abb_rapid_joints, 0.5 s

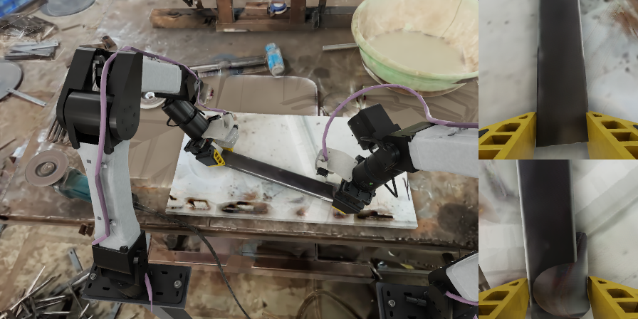R joints 29 84 40 -30 -13 -39, 222 -127 37, 12 32 -94, 94 -35 1, 48. L joints -8 117 73 -54 37 104, 313 148 32, -20 -58 -79, -95 32 -1, 38. Camera -163 18 703, 57 11 -82, 10 -99 -7
T_ROB_R: MoveAbsJ [28.7,84.1,39.9,-30.3,-12.7,-39.0], vmax, fine, tool0;
T_ROB_R: g_MoveTo 48.0;
T_ROB_L: MoveAbsJ [-7.5,117.3,73.3,-54.5,37.3,104.5], vmax, fine, tool0;
T_ROB_L: g_MoveTo 37.8;

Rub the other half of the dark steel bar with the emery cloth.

T_ROB_R: MoveAbsJ [24.9,78.8,38.7,-35.7,-14.4,-45.6], vmax, fine, tool0;
T_ROB_R: g_MoveTo 4.5;
T_ROB_L: g_MoveTo 0.0;
